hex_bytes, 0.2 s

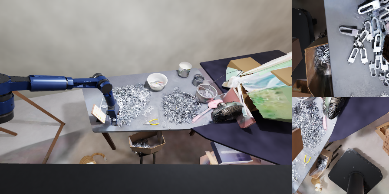R 528 293 298, 5 96 27, 56 20 -81, 75. L -197 779 431, -1 100 0, -1 0 100, 75. Base. Camera 890, 0 77 63, 100 0 0

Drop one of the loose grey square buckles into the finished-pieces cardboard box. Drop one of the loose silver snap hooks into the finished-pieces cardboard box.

9016498387AC8388EB000800800800800800800026800800800
